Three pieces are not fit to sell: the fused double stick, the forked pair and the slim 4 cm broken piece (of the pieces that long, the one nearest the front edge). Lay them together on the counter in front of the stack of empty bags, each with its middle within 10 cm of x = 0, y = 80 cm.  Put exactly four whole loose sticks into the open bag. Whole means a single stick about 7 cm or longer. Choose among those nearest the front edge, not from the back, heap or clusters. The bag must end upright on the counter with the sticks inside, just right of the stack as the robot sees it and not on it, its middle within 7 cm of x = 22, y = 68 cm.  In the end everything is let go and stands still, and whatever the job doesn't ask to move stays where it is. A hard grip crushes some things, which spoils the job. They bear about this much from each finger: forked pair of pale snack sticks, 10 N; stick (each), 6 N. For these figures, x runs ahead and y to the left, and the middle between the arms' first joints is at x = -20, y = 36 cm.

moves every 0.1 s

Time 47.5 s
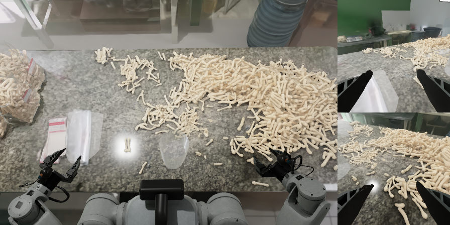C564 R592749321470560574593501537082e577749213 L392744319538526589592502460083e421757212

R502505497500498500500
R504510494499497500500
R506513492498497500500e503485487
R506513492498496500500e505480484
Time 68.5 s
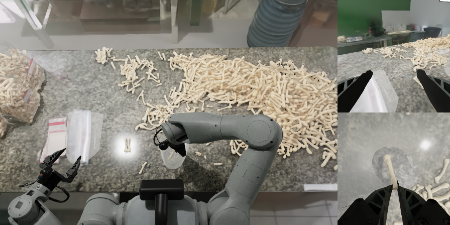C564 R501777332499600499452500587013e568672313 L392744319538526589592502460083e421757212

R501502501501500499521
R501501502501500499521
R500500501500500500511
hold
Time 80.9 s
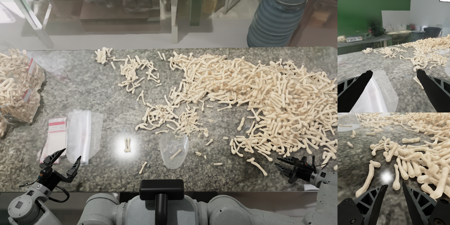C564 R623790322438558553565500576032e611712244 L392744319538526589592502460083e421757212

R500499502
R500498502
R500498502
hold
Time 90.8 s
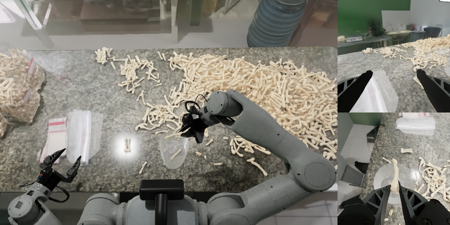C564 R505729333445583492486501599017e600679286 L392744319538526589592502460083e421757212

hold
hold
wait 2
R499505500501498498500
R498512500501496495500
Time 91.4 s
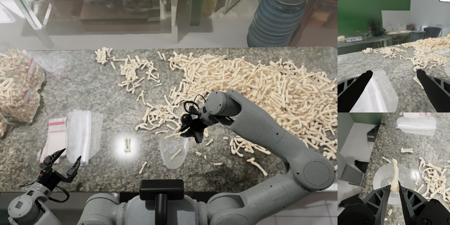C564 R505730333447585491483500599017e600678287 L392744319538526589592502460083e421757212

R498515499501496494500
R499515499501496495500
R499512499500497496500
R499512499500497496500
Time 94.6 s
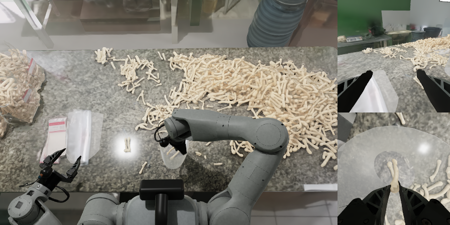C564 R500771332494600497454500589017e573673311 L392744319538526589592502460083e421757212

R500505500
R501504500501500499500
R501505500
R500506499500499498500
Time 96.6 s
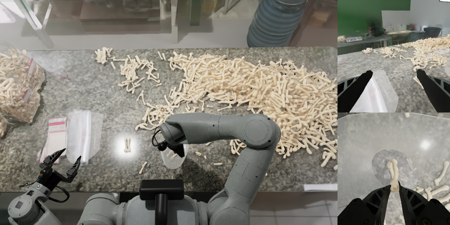C564 R500778332499600499452500588020e566672314 L392744319538526589592502460083e421757212

R501499501501500499516
R501499501500500500509
hold
hold
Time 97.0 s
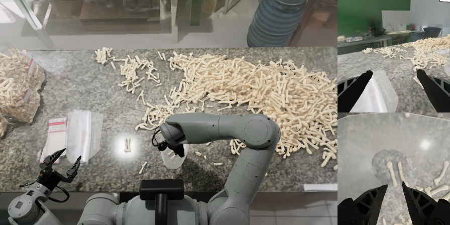C564 R500778332500600500452500588032e567671313 L392744319538526589592502460083e421757212

hold
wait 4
R499485500498500504500
R499471499496500508500
R500457501495501513500
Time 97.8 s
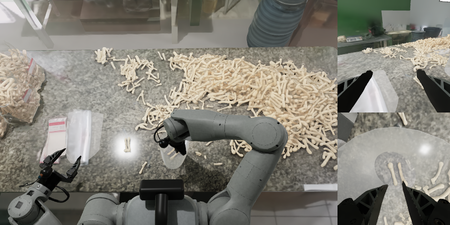C564 R500770331491599494452501588032e573670309 L392744319538526589592502460083e421757212

R501451500493502515500
R506457500494505516500
R510465500494508516500
R515473496494509516500
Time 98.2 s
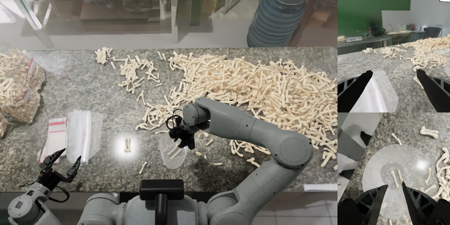C564 R503753331468594486460500591032e588672298 L392744319538526589592502460083e421757212

R517478496495509516500
R516488494495508512500
R513494495497506508500
R512496494498504506500
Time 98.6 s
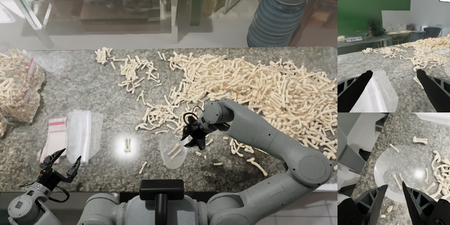C564 R510748329452586485470499595032e600679287 L392744319538526589592502460083e421757212

R512497495498504506500
R510498496498504505500
R510500496499504504500
R511502496500503504500
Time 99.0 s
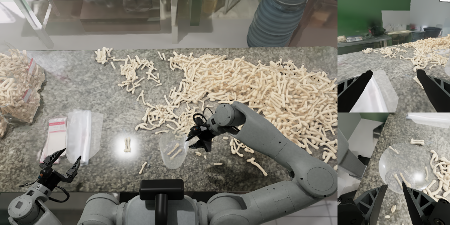C564 R515747328445582487476499597032e605685279 L392744319538526589592502460083e421757212

R512503495499503504500
R512503495499504504500
R512503495499504504500
R512503495499503504500
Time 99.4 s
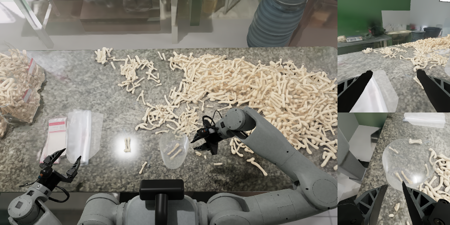C564 R520748327439579489481499598032e609692272 L392744319538526589592502460083e421757212

R512503496499503504500
R512504496500504503500
R512505496500504502500
R512504495499504502500
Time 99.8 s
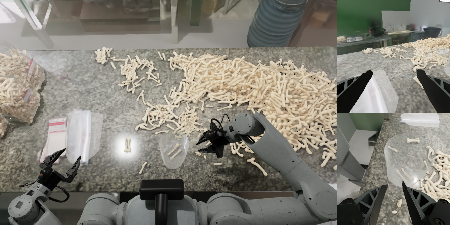C564 R526750325436576492487499599032e611699264 L392744319538526589592502460083e421757212

R512504496500504502500
R512505496500504502500
R511505495500503502500
R511504496500503502500
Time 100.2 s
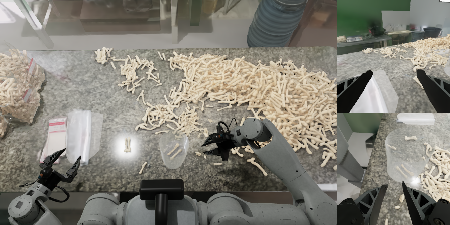C564 R531752324433574495492499600032e612705257 L392744319538526589592502460083e421757212

R512504496500504502500
R507502498
R506503498500502501500
R510505496500503501500
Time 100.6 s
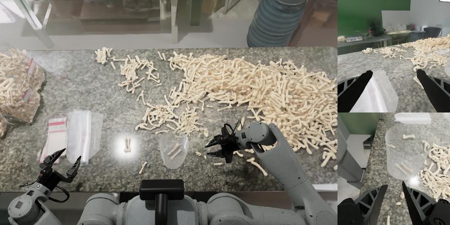C564 R535754323432573499497499600032e612710252 L392744319538526589592502460083e421757212

R512506496500504501500
R511505496500503501500
R511505496500503501500e498504486
R512506497500504501500e497503485
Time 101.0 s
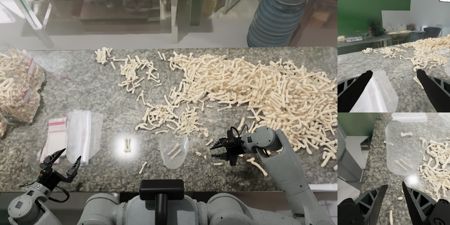C564 R540756322431572502502499600032e611715245 L392744319538526589592502460083e421757212

R513507496499504501500
R513506496499504501500
R508504498
R508504498500503501500
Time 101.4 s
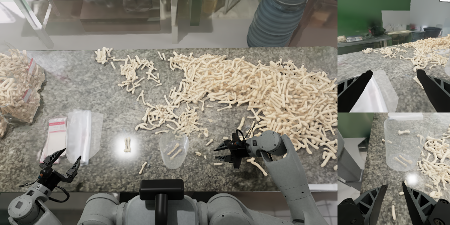C564 R544758320430571505507500600032e609717240 L392744319538526589592502460083e421757212

R511505497500503501500
R513506497500504501500e497497487
R513506497500504501500e498494487
R513507496500504500500
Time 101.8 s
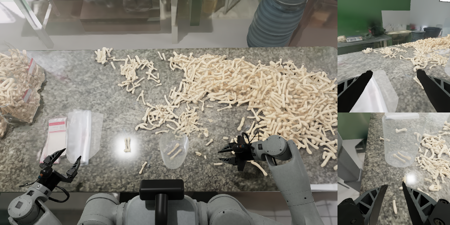C564 R549760319429570509512499599032e608717235 L392744319538526589592502460083e421757212

R513507497500504500500
R513506497500504501500
R513506497500504501500
R508504498e499491493
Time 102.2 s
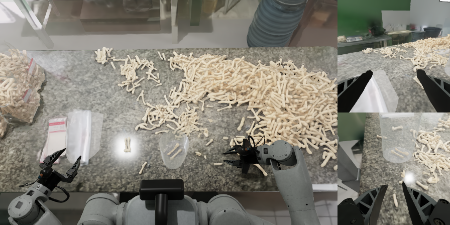C564 R554762318429569513517499599032e606719231 L392744319538526589592502460083e421757212

R508504497500502500500e500490493
R512507496499503500500
R514507497500505501500
R513506497500504501500
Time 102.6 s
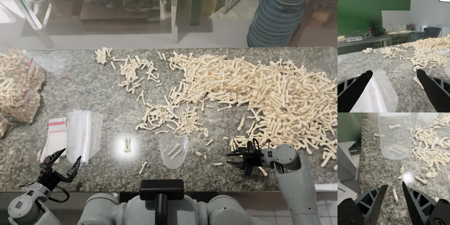C564 R559764317429568517522499598032e605717227 L392744319538526589592502460083e421757212

R513506496500504501500
R513507496500504501500
R513507496499504501500
R513507496499504500500
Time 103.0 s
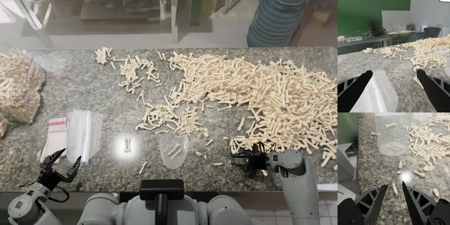C564 R564766316429567521527499596032e604718224 L392744319538526589592502460083e421757212

R508505497
R508504497500502501500
R511505497500503501500
R513507496500504501500
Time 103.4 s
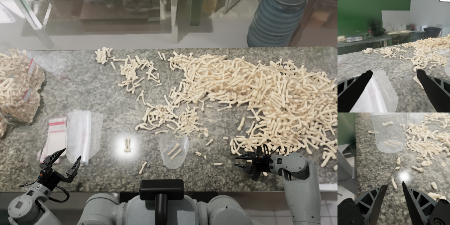C564 R568768315429566524531499595032e602719222 L392744319538526589592502460083e421757212

R513507496500504501500
R513507496500504501500e497496494
R513507496500504500500e498496494
R514507496499504500500
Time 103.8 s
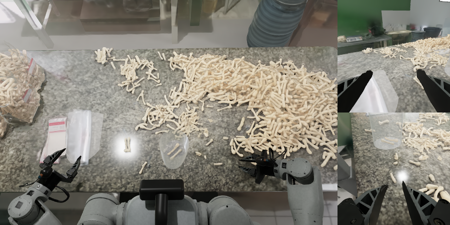C564 R573771314430566528536499593032e601718219 L392744319538526589592502460083e421757212

R513506496500504501500
R508504497
R508505497500503500500
R510506497500503500500
